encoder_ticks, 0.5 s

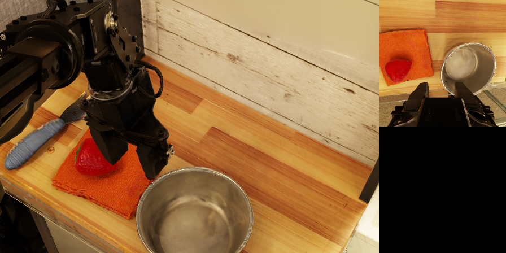R joints 19 5 26 -12 65 25, 268 54 103, -1 -20 -98, -2 -98 20, 36. Camera 23 -159 607, 49 30 -82, 53 -85 0
2260,2109,2343,1908,2785,2327,36

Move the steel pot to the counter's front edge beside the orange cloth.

done
